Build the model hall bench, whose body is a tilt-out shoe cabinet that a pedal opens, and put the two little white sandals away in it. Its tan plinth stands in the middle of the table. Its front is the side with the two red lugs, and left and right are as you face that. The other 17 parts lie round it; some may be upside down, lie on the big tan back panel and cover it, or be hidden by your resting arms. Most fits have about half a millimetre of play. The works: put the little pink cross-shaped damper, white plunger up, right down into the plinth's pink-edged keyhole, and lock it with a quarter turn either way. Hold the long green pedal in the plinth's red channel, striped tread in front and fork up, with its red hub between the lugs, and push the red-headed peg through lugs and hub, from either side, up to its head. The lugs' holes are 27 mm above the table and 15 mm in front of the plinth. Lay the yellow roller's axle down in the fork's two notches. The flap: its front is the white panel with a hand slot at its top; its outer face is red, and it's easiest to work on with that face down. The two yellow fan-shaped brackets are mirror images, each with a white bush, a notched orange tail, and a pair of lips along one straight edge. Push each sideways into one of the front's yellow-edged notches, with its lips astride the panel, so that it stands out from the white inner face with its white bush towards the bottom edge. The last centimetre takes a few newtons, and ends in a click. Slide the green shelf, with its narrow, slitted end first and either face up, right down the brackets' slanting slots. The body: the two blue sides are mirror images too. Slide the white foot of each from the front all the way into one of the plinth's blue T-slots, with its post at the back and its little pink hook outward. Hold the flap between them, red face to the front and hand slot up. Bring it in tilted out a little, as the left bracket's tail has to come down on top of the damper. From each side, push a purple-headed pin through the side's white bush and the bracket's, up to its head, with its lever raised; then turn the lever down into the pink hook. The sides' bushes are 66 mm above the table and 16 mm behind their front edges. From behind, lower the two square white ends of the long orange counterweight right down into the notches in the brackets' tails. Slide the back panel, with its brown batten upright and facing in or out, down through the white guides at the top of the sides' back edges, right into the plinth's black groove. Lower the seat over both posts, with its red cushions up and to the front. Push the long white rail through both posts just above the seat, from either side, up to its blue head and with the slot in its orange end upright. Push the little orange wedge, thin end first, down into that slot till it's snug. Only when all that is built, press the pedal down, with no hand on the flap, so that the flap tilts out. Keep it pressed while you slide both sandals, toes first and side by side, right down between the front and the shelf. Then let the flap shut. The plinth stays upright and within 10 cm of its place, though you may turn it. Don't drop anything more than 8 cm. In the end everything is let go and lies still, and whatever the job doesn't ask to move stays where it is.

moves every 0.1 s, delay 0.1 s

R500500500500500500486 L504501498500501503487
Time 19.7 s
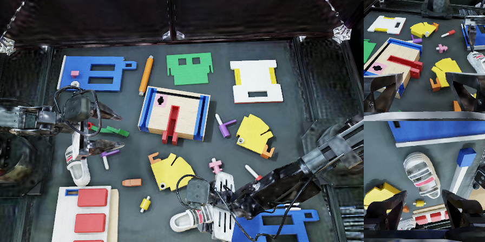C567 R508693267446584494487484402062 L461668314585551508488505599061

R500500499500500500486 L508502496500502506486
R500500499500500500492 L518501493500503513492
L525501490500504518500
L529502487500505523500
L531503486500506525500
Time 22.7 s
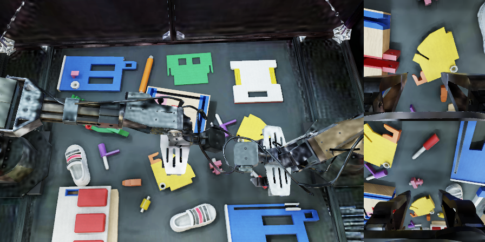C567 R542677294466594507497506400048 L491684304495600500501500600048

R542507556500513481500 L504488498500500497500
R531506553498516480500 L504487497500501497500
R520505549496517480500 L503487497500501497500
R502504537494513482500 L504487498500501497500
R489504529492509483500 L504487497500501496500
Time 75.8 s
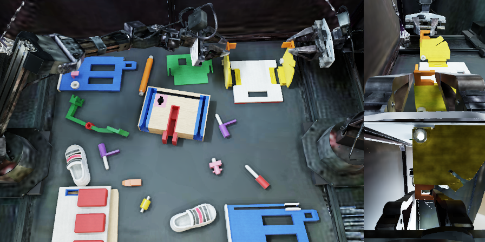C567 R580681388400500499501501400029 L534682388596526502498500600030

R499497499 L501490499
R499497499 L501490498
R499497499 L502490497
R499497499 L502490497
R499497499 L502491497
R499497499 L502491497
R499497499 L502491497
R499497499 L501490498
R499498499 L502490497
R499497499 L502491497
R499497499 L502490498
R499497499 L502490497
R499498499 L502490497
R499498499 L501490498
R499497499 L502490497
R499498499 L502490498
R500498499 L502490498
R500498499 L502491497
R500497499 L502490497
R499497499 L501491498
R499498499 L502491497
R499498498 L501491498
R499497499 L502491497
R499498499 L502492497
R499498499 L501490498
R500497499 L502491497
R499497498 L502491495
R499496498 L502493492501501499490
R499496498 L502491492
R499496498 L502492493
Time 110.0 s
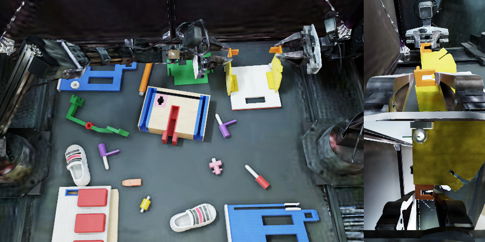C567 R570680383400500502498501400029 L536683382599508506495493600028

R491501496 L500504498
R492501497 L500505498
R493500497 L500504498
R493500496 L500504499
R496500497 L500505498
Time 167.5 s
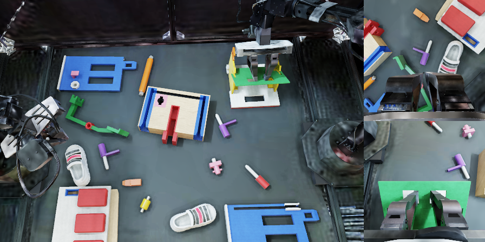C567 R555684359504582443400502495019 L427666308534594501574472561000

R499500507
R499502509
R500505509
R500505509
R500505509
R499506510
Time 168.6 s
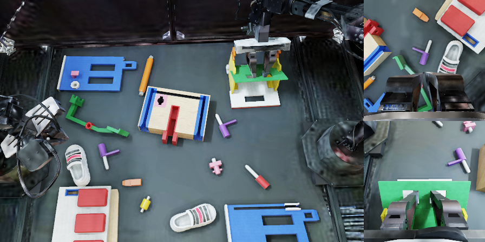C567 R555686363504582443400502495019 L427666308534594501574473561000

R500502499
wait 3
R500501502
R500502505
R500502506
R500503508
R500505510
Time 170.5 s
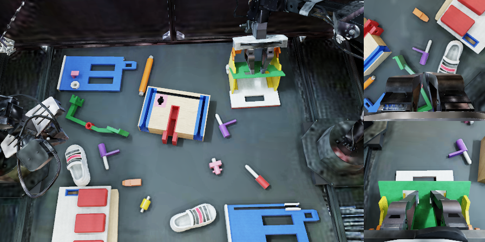C567 R555690368504582443400502495019 L427666308534594501574473561000

R500503507
R499503507
R499502504
R500502500
hold
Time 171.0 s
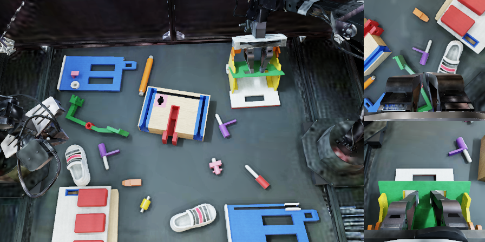C567 R555691369504582443400501495019 L427666308534594501574472561000

hold
hold
hold
R500502501
hold
hold
hold
R500502501
R501502501500500499514
R501503500500500499514
R500502500500500500511
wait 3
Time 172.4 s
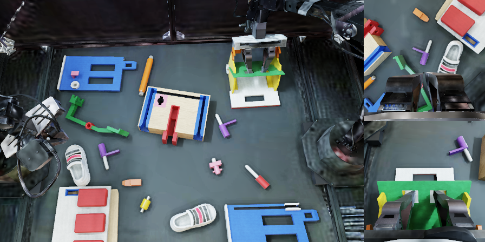C567 R555691369504582443400502495031 L427666308534594501574472561000

hold
R500497505 L505503500500500502540
R500493509501501500500 L510508501499499504540
R501484514503501501500 L519509501497499508539
R502477517505502501500 L524508502496499511519
R511468512511502502500 L533509503494500513507
R519461505517502502500 L538511503492501513500
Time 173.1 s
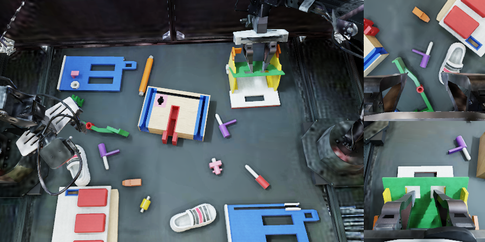C567 R556687372503584445400501495031 L434670309523597498576483562048

R530462493522503502500 L545513503491501511500
R536468483524502502500 L549513503490502510500
R538475477524502502500 L555514503488504507500
R538479474524502502500 L558516502487504505500
R536484474524501503500 L562517502486505502500
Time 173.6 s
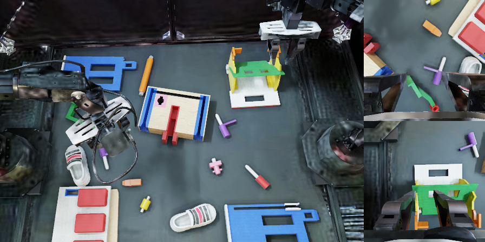C567 R569673367498597474400498498031 L456677312507598483580505559049

R535487474523501503500 L565517501485507500500
R532490477524501504500 L568517501485508496500
R530492478524501504500 L569518501485508494500
R525494481523501504500 L569517500486508491500
R522495484521501504500 L567516500486509489500
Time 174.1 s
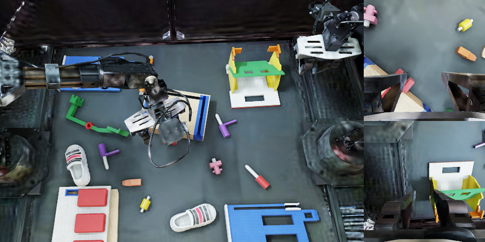C567 R584667355491599511400491497031 L486688314506592462587514548049

R516498490516501503500 L564515497487510487500
R511500495510501501500 L562514495488510486500
R505501499505500500500 L554514491489510487500
R501503500 L547513485490510487500
R499503502 L533505485492508490500
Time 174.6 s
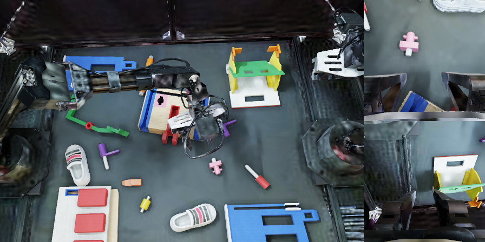C567 R589666350486594530401487495031 L512701313513583445595506532049

R500502503 L522499487494506492500
R499502503 L511491491497503495500
R499502502 L505486495499501496500
R499502503 L502483495499501497500
R499502503 L502483495499501497500
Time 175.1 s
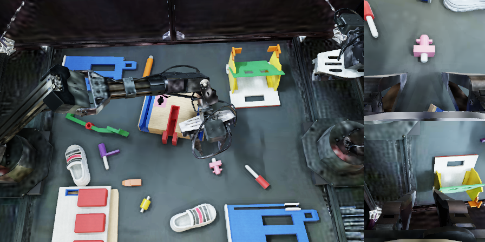C567 R590666350486594531401487495031 L519707312515579440596503527049

R499502502 L502482494499502497500
R499501503 L502482494499501497500
R499502503 L502483494499501497500
R499502503 L502482495499501497500
R499501503 L501484495
R499501503 L501483495499502497500
R499502503 L502483494500502497500
R499502503 L501483495
R499501503 L502483495
R499502503 L502482496499501497500
R499502503 L502483495
R499502503 L502482495
R499501503 L501483495
R499501503 L502483495
R499501502 L502483494
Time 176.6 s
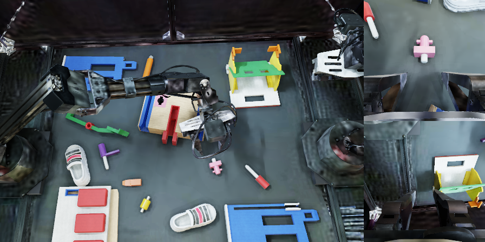C567 R590666351486594531401487495031 L519707312515578440596502527049

R499501502 L501484495
R499501502 L501483495
R499500502 L501484495
R499501502 L502483495
R499501502 L502483495500501497500
R499500502 L501483495
R499501502 L502483495
R499501502 L501483495
R498501502 L502473487499501497500
R499501502 L503463480498500497500
R499501502 L503472476498500497500
R499501502 L504480477499501496500
R499500502 L502489480
R499501502 L501488486
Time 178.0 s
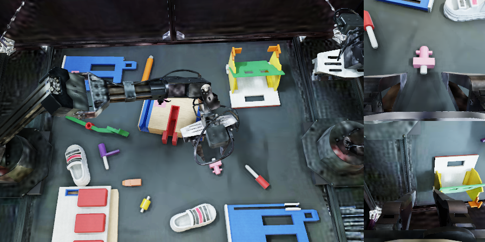C567 R590666351486594531401487495031 L520706307516578439596502528049

R499501502 L501489489
R498500502 L501489488
R499501502 L501490487
R499501502 L500491487
R499501502 L499492488
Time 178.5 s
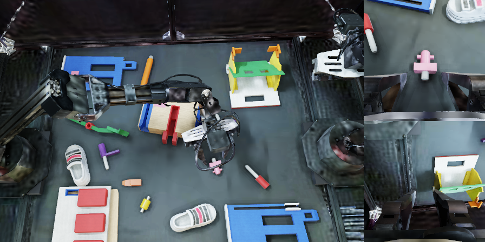C567 R590666351486594531401487495031 L521707305517578440596501529049

R499501502 L499492489
R499501502 L500488491
R499500503 L502484493
R499501502 L501484494
R499501502 L502483494
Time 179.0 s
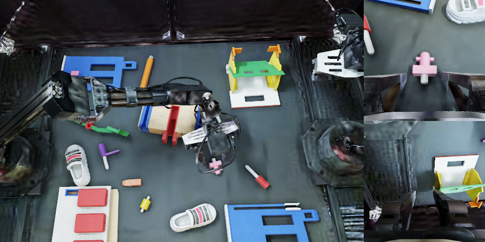C567 R590666351486594531401487495031 L521708303517578440596501528049

R499501502 L502484494
R499501502 L502484494
R499501502 L502483493
R499501502 L502483494
L502483494
L502484494
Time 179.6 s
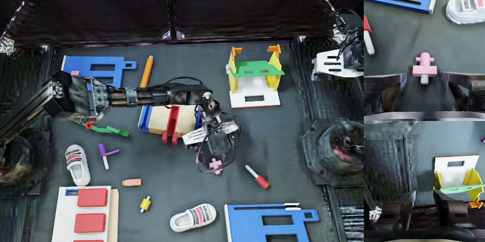C567 R590666351487594531401487495031 L521708303517578440596501528049

L502484494
L502483494
L502483494
L501484493
L502484494
L502484494
L502484494
R499498501 L502483495500500497500
L502483494
L501483494
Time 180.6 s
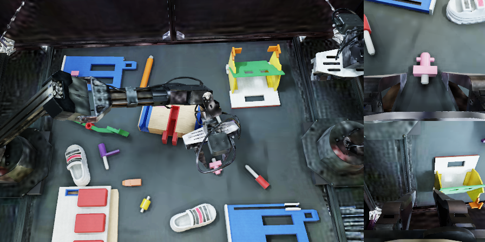C567 R589666351487594530401488495031 L522708303517578440596501528049

L500483493
L500484492
L500483493
L500483493
L499483493
L499483493
L500483494
L501482495
L501482496
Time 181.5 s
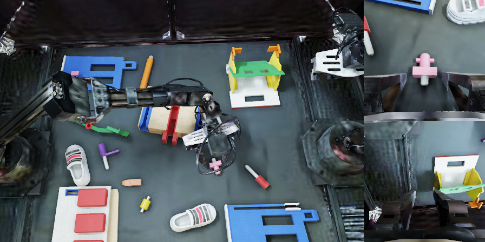C567 R589666351487594530401488495031 L522709303517578440596501528049

L501482495499501498460
L501482496499501497460
L502482497499501497464
L502483497499500497468
L501483497500500498468
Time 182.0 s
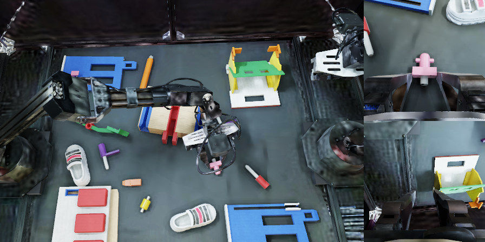C567 R589666351487594530401488495031 L521709303517578439596502528033

L502483497500500497468
L501483496
L501482497
L501483496
L501482497
L502482497
L501483496
L501482497
L501483496
L501483497
L501482496
L501482497
L501482496
L501482497
L501482497
L501483497
L501483497
L501483496
L501482497
L501483497
L501482496
L501483496
L501483497
L501484497
L501483497
L501483496
L500477499
L498474503499500498490
L497464502498496500490
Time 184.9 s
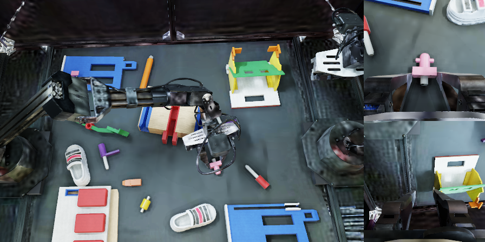C567 R589666351487594530401488495031 L521708303517578440596501529033

L498455503497492501490
L497453508495483506490
L495455511493475510490
L492460516491469513490
L490464517490466514490
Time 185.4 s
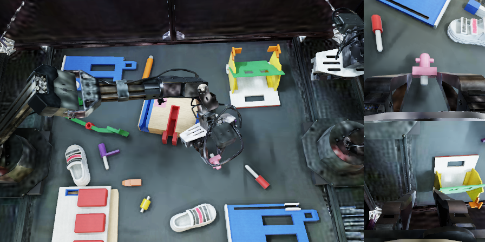C567 R589666351487594530401488495031 L520699304520577439588513545033

L487468519489465515490
L486470519488465515490
L485473520488466515490
L486473519487466514490
L485476520487466515490
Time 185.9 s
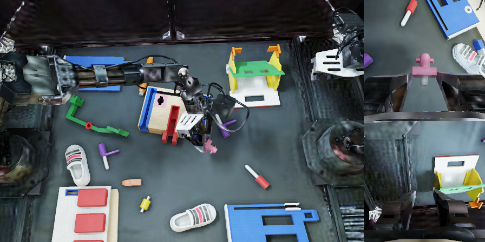C567 R589666351487594530401488495031 L514691311532574441544544578033

L484477520487466515490
L484478520486466514490
L484481520486466514490
L484481521485466513490
L484482521484466513490
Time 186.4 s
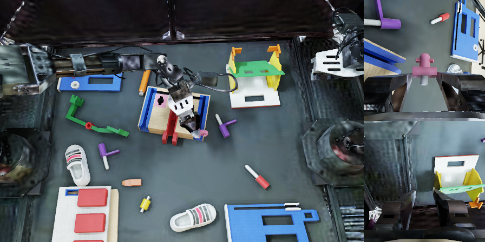C567 R589666351487594530401488495031 L507687320545571446479567571033

L483482521484466512490
L483484521484466512490
L483485521484466512490
L482486520483466512490
L482489520482466511490
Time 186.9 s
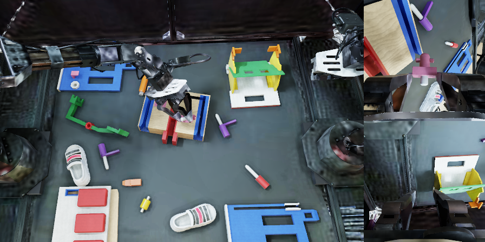C567 R589666351487594530401488495031 L500683329556570455434570527033

L481490521482466510490
L482490520482467510490
L481491521481467510490
L481493520481467509490
L481494520480467508490
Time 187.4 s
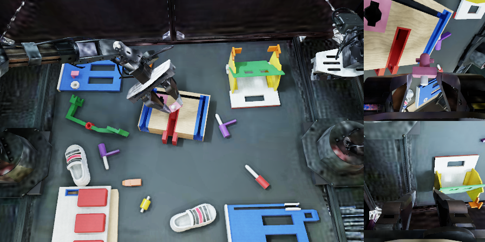C567 R589666351487594530401488495031 L493681337565569467424556467033

L481496520480466508490
L481498520479466508490
L481500519479467507490
L481502519478467507490
L483507516479469507490
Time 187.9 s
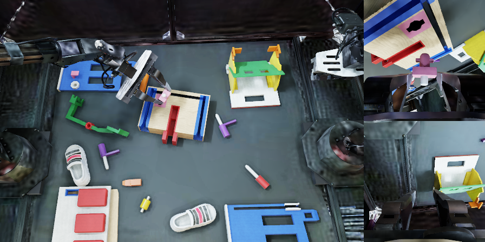C567 R589666351487594530401488495031 L486682346570569480450527417033

L484509513480471507490
L489511508485479505490
L492508504489486504490
L497502500495494502490
L500498498498499500490
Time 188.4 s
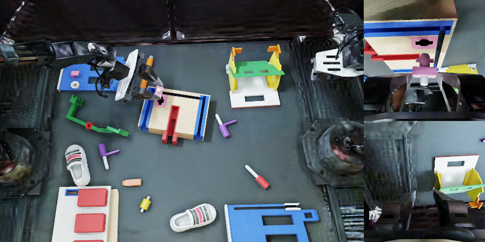C567 R589666351487594530401488495031 L482685351570570488481502402033

L500498497
L500498497
L500498497
L500498498
L500499498
L500498498
L500498498
L500498498
hold
L500499498
L500499498
L500499498
hold
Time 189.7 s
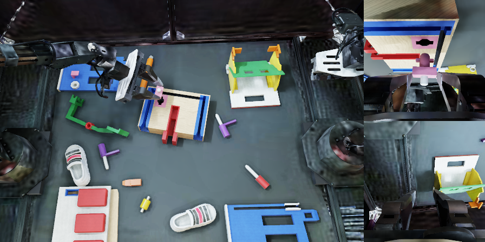C567 R589666351487594530401488495031 L482685351570570488482501402033

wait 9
L499504500
L498508500499499501490
L497512501
L497516502
L497517502
L497514502
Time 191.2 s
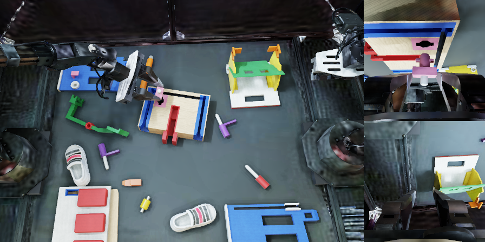C567 R589666351487594530401488495031 L483687350571569488481502402033

L497513502499498501490
L497514503
L498510503
L500506501499499501490
L499505500
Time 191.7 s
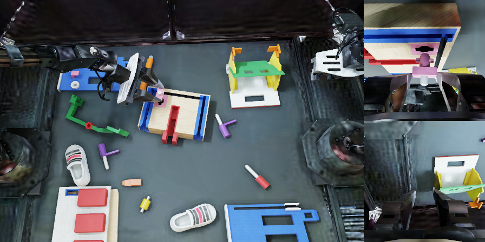C567 R589666351487594530401488495031 L483689351571569488482502402033

L499505500
L499505501
L499505501
L499505501
L499505501
L499505501
L499504501
L499503501
L499502501
hold
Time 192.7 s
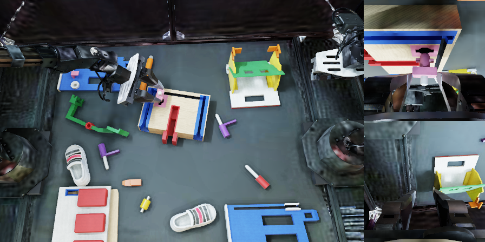C567 R589666351487594530401488495031 L483690351571569488482501402033

hold
L499502501
L499502501
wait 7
L500501502
L501501504
L501501504
L501498504
L501497501
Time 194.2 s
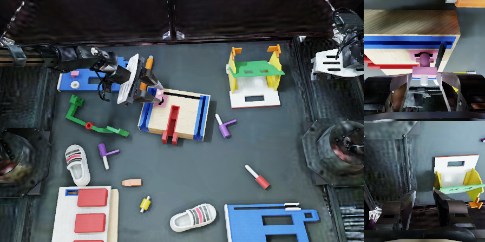C567 R589666351487594530401488495031 L482691351570570488483500401033

L501496499
L501496499
L501496499
L501496499
L501496499
L502496500
L501496499
L501496499
L501496499
L501496499
L502496500
L501496499
L501496499
L501496499
L501496499
L501496499
L501497500
L501496499
L501497499
L501497500
L501497499
L501497499
L501498499
L501498499
L501497499
L501498499
L501498498
L502498497
L502498497
L502498497501501499490
L501498499
hold
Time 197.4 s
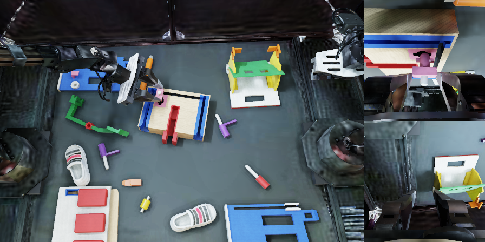C567 R589666351487594530401488495031 L482691352571570489484501401033

L500499498
L500499498
L500499497
L500499498
L501499498
L500499498
L500500498
L500499498
L501498498
L500499498
L500499498
L501499498
L500499498
L501499498
L501499497
L501499498
hold
L501499498
L501498498
L501499498
hold
L501499498
L501498498
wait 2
L500500496
L499501494499501500490
L499501495
L499503495
L499501497
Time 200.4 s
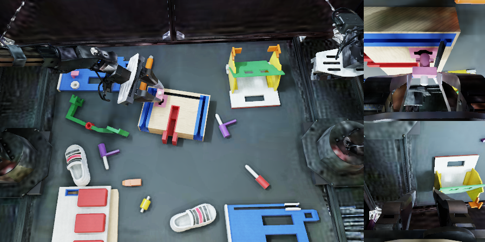C567 R589666351487594530401488495031 L483690351571569488483501401033

L499501499
hold
hold
hold
hold
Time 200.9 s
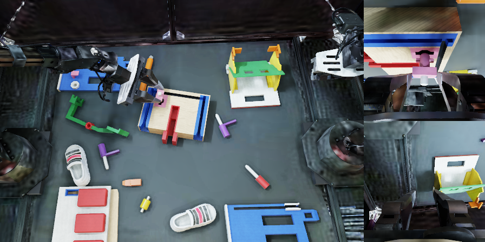C567 R589666351487594530401488495031 L483690351571569487482501402033

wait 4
L499501501501499500490
L499502501
L499502501
L498501500
L498502500
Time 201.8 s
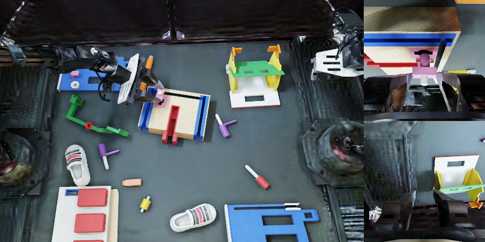C567 R589666351487594530401488495031 L483690351571569488483501401033

L499501499
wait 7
L500503500
L500505499
L499507499499500501490
L498511499
L499510499
L499511500
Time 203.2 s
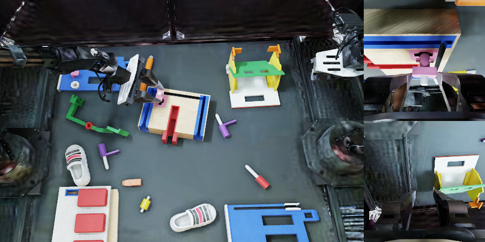C567 R589666351487594530401488495031 L482691351571569488483501402033

L499511500
L498511500
L498511500
L498508500
L498505501500500501490
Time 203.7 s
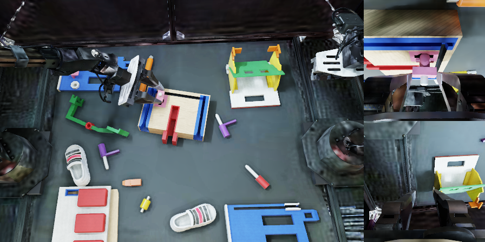C567 R589666351487594530401488495031 L483692351572568488483501401033

L499504502
L499505501
L499505501
L499505500
L498506500
L499506500
L499506501
L499505501
L499505501
L499505500
L499506500
L499506500
L498505501
L498506500
L499505500
L499505500
L499506501
L499505501
L499505501
L499505501
L498506501
L499506501
L499506500
L499505500
L498506501
L496508501
L494510501499500502490
L494507502
L494503503
L497504504
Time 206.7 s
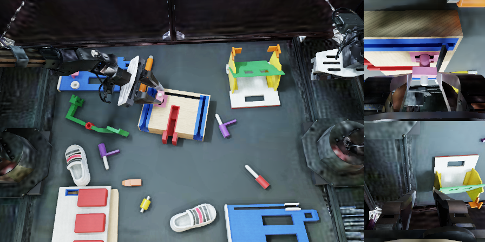C567 R589666351487594530401488495031 L483692351572568488482501402033

L501504504501499501490
L501505503
L502504503
L503503502
L499503503
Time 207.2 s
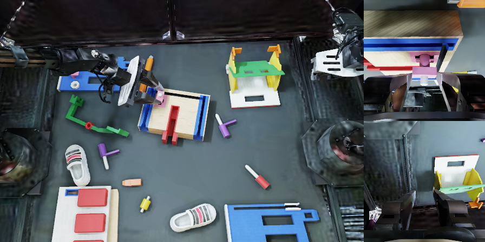C567 R589666351487594530401488495031 L483692351572569488483502402033

L497503503
L496503503
L497503503
L498503502
L498503502
L498503502
L498503502
L498503502
L498503502
L498503502
L498503502
L498502502
L498503502
L498503502
L498503502
L498502502
L498503502
L498502502
L498503502
L498503502
L499502501
L498502501
L498503502
L498502502
L498503503
L498503502
L498502502
L498503502
L498503502
L496505501498500501490
L494507501498499502490
L496505505499499501490
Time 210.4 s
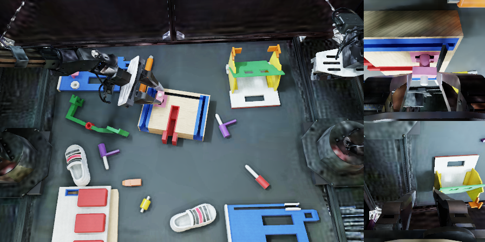C567 R589666351487594530401488495031 L483692351572569488482502402033

L499503508
L499504508
L499504509
L498503506
L498503503
